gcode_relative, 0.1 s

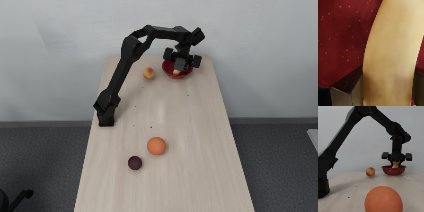R 358 332 55, 2 40 -92, -95 29 11, 30. Camera 222 -618 821, 1 65 -76, 100 -2 0

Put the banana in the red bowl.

G91 G1 X0.0 Y-0.1 Z0.3 A0.0 B0.0 C0.0 S0.0
